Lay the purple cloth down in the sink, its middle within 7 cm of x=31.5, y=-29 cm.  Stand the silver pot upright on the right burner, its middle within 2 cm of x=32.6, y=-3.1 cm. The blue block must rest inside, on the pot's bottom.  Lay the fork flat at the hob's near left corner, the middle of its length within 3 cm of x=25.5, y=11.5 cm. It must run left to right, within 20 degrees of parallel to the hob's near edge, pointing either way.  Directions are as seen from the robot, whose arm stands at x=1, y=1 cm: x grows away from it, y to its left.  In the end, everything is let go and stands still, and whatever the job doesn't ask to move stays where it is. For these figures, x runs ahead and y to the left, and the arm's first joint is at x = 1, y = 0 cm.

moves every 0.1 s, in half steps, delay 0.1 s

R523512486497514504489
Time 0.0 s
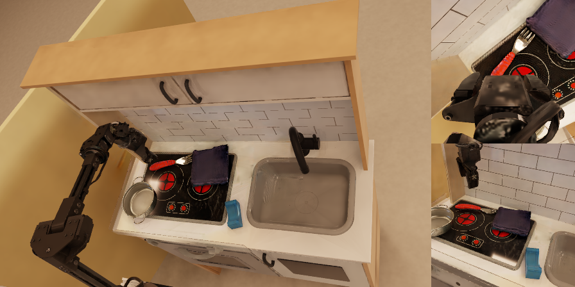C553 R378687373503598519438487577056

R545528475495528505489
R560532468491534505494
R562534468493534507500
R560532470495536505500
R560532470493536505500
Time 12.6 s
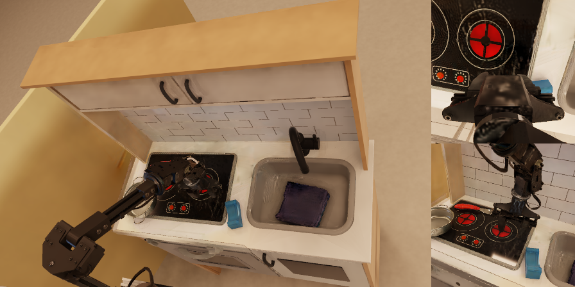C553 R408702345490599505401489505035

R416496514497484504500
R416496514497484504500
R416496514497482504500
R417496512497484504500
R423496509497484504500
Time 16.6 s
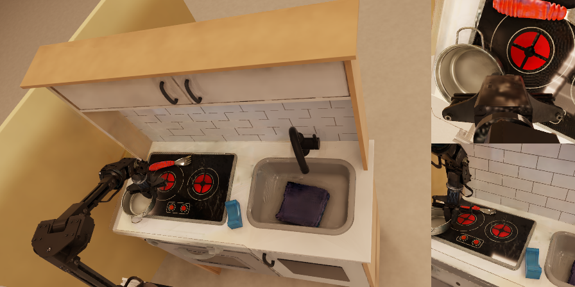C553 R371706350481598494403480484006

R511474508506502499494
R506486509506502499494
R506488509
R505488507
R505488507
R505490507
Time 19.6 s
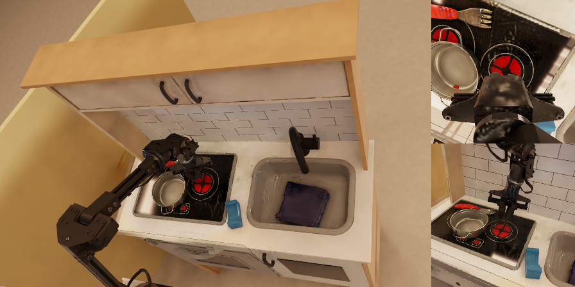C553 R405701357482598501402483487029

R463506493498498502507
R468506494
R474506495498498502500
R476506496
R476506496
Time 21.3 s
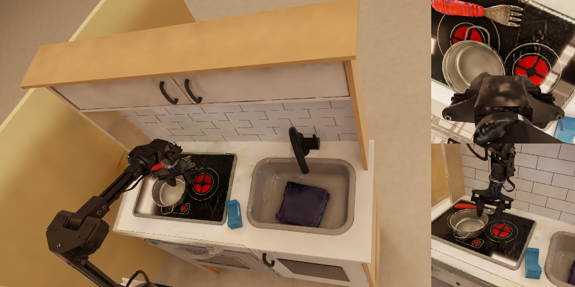C553 R396702355482598498403482485035

hold
hold
R496524501
R494542501
R492540499
R492530497
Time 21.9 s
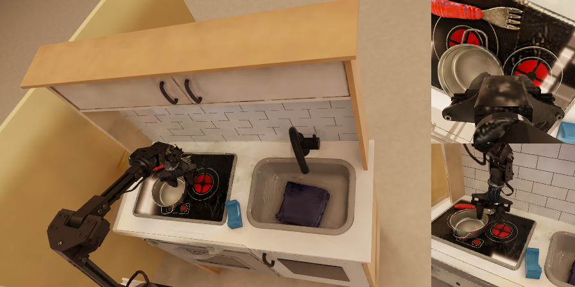C553 R395706356483599500402483486035

R494518497
R496508499498502502464
R496506499497502504464
R498506500498500502478
R500506500498500502494
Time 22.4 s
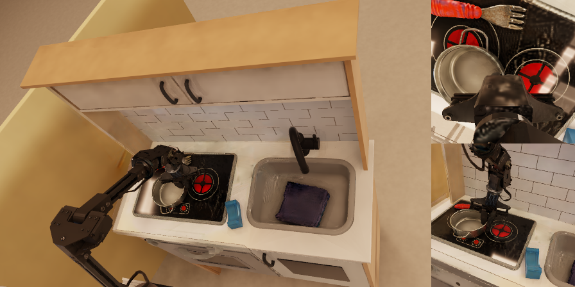C553 R395708356482598500403482486006

R500506498498500502494
R500504498498500500494
R508476499
R518448501
R514458498
R511476504506502499495
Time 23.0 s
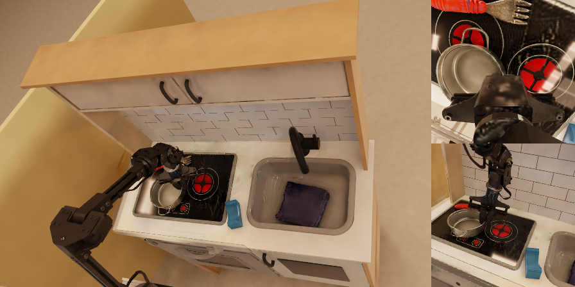C553 R394705355480598496403480486005

R508486503
R506488503
R506486503
R506486503
R504490503
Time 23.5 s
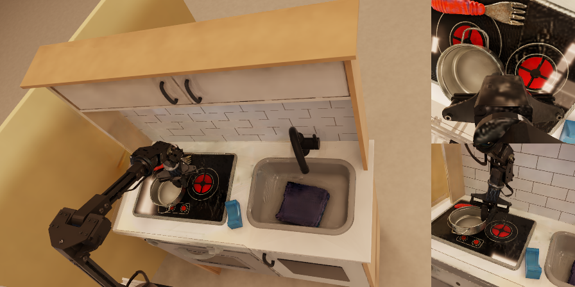C553 R395704355480598497403480487005

R502494502
hold
hold
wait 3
R530502503
R559504508
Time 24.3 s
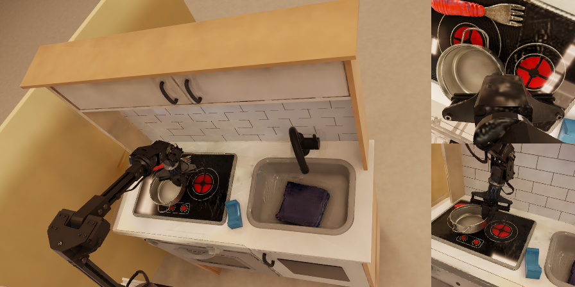C553 R397702356481598499403481486005

R576508509
R551514501
R541516499
R538516501
R538516503
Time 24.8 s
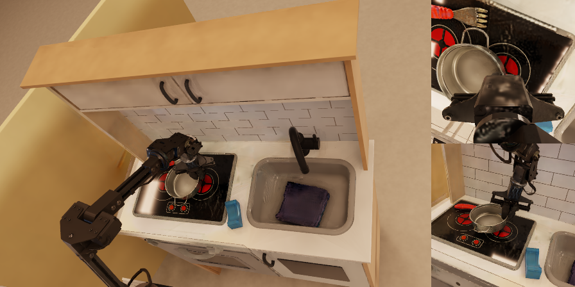C553 R410702358481598501403481487005

R535516500
R520514500
R511518498
R507522497
R508524499
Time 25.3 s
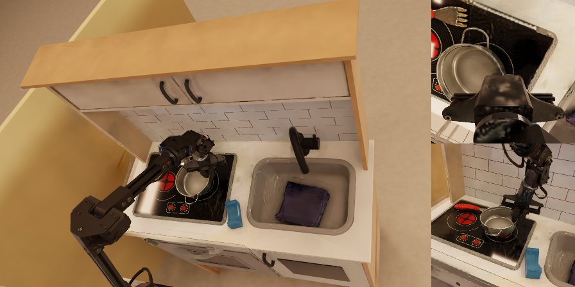C553 R415705358480598499403480488005

R508524499
R508522499
R506518499
R504516499
R502516500
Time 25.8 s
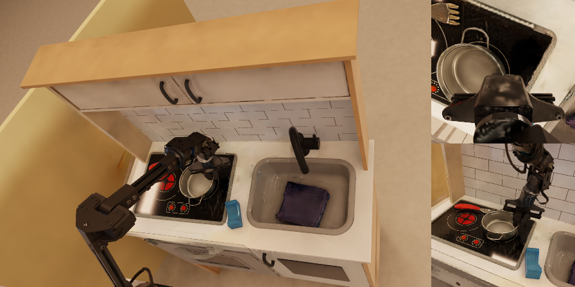C553 R416707358480598499403480488005

R500514500498498500521
R500512498498498500521
R500512500498498500515
R500512500
R500512498
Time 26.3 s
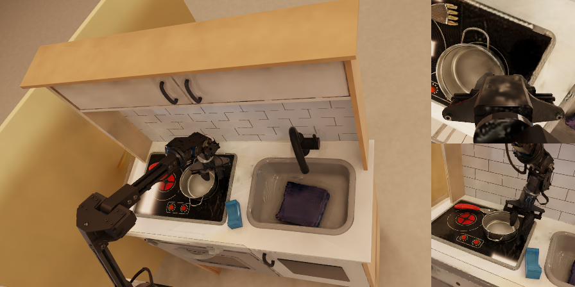C553 R416708358480598498403480488025

R500508498
hold
hold
hold
hold
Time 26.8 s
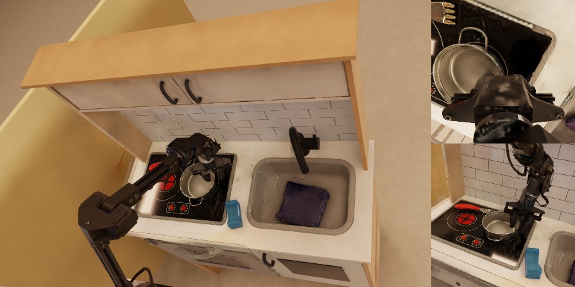C553 R416709358480598498403480488025

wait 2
R506470499
R510438500
R518448479503502494530
R526468458506504487530
R527486438504506487517
R527496430502508486500
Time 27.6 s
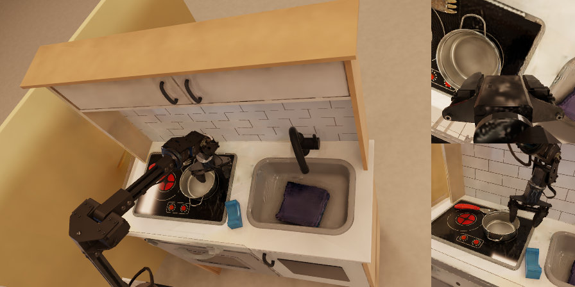C553 R420702351486599499402486487054

R524496433502508488500
R516494456503506492500
R514494464503506492500
R513498464503504492500
R513496464503504492500
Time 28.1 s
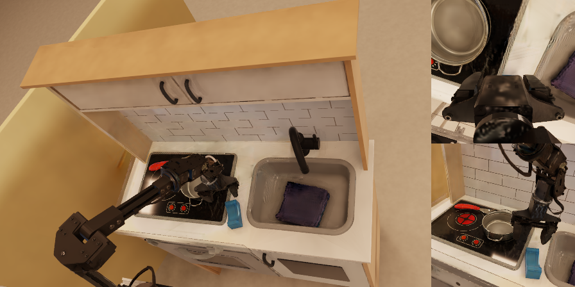C553 R424703340494600500401494491054

R511496470501504494500
R508496477501502494500
R505496483
R505496483503502496500
R507496483
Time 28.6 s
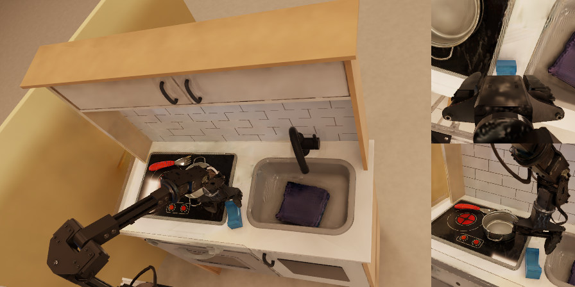C553 R426703334498600501400498492054

R507496483503504496500
R507496485
R504494489
R501494494
R500496498
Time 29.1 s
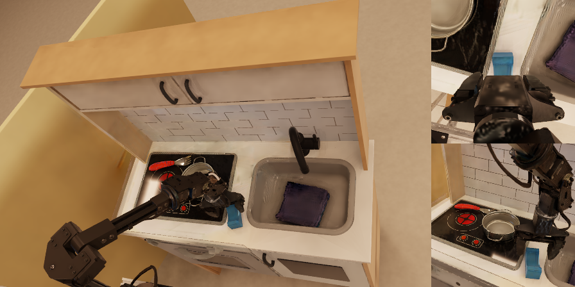C553 R427703332499600501400499493054

R500496498
R500496498
R500496498
hold
hold
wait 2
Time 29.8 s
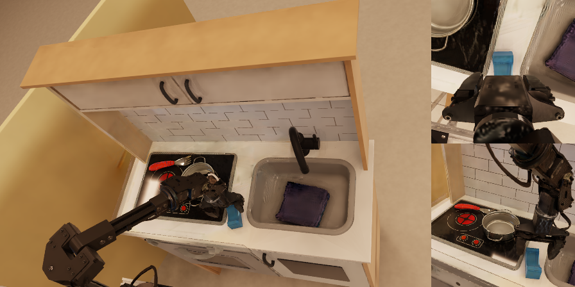C553 R428703332501600503400501494054

R500526500
R500550500
R496554497
R495538495495500503500
R497522495
R498510500498500502460
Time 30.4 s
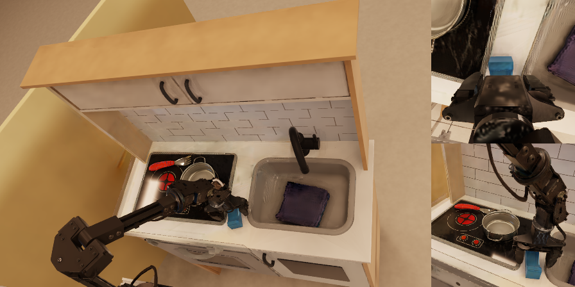C553 R428710332502600503400502493047

R498508500498500502460
R496506499498500502460
R496506499498500502471
R498506500498500502471
R498506498498500502471
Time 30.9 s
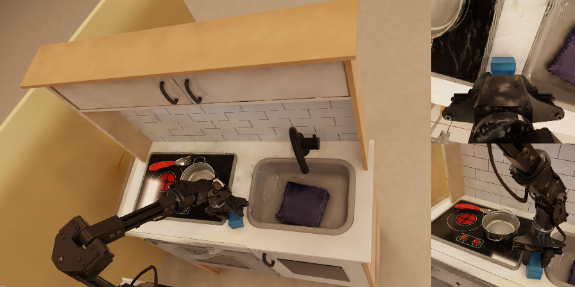C553 R428710332502600503400502493029

R491474505
R484440511
R490452510
R498474514505498497490
R499490508
R501490506
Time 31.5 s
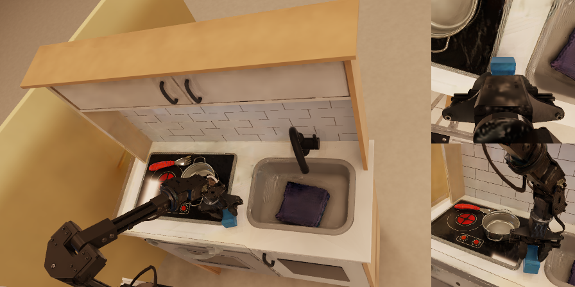C553 R426706331499600500400499493029

R501490506
R499492506
R499494504
R500494502
hold
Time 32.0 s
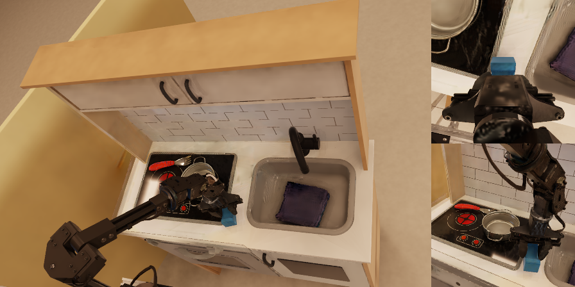C553 R426705332500600501400500493029

hold
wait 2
R487476514500490500490
R475452528500480500490
R466456541502470498490
R462474544502466498490
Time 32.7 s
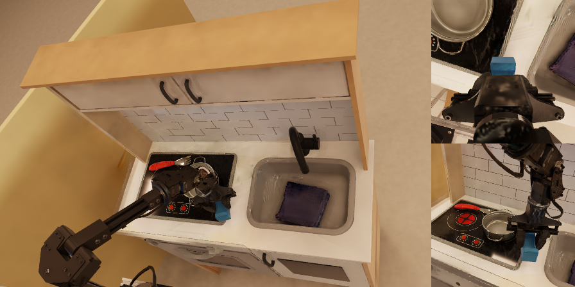C553 R422698336500600501401500484029

R457494545502460500490
R457504545500458500490
R457512545498458500490
R455516547498458502490
R456520545498458502490
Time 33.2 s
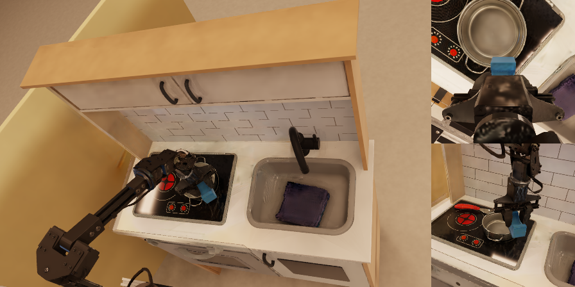C553 R411697348500600503414501449029

R456522543498458500490
R464530534498466500490
R473534526498476500490
R487526516498486500490
R495526507498494500490
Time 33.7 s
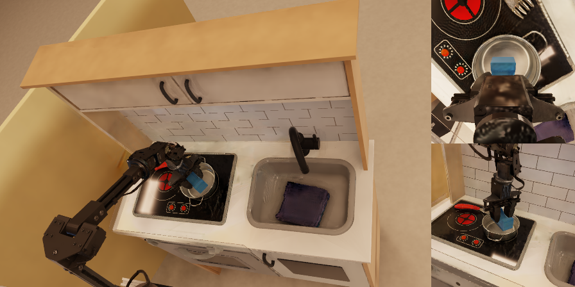C553 R405701354499600501426500433029

R497530504
R498532502
R498528500
R498526500
R498526500
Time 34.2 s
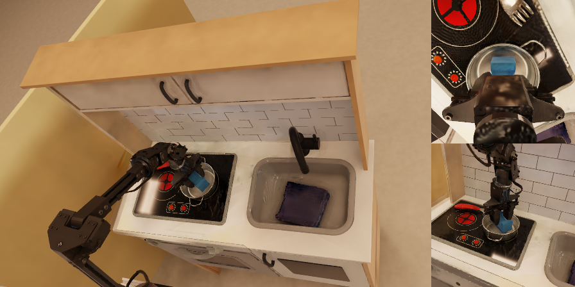C553 R405705357500600503427502432029

R498524500
R498520498
R499518496
R499518496
R501516494498498500514
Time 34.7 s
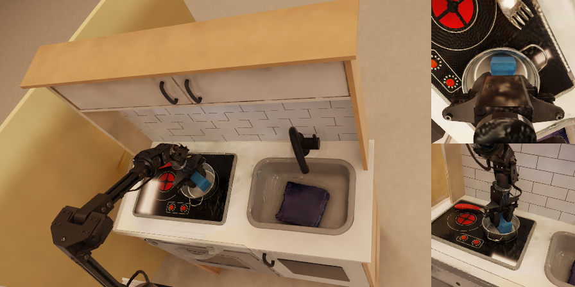C553 R405708357500600503427502432029

R499512494498498500511
R499510496498498500509
R501510496
R501510496
R499510496
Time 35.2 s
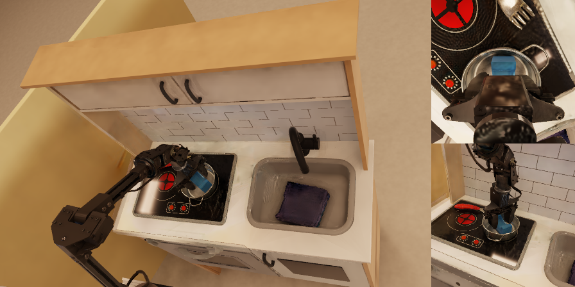C553 R405708357500600503427502432039

R501508496
R500504498
hold
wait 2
R498474502
R493444503
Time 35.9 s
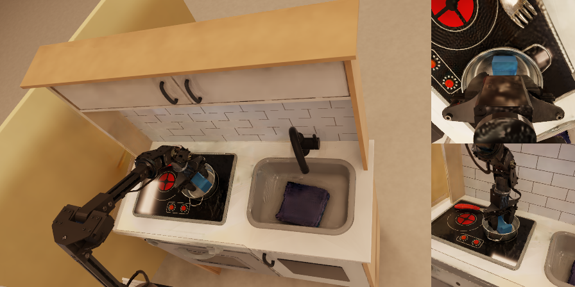C553 R404708356499600500427499431039

R486446508500496500513
R482452519506492499513
R472468521504482499507
R463476526502474500500
R452484530502466500500
